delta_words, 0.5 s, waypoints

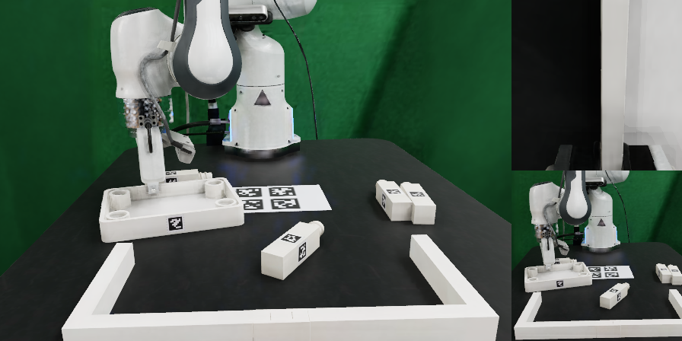R -184 243 722, 0 100 0, 26 0 -96, 7. Camera 274, -1 29 96, 100 2 0

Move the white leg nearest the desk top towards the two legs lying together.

R right 1 up 19 away 2 tipaway 0 open 16
